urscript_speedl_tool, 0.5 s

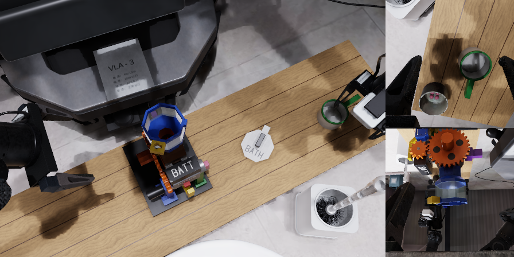R -180 534 170, 57 79 23, -40 2 92, 100. L 307 643 259, -28 94 -20, -67 -4 74, 80. Camera 912, 0 94 35, 100 0 0

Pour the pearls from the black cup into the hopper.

speedl(in_tool([0.000, 0.000, 0.000, 0.00, 0.00, 0.00]), a=5) # right
rq_move(1) # right
speedl(in_tool([-0.224, -0.069, 0.021, 0.44, 0.31, -0.69]), a=5) # left
rq_move(54) # left
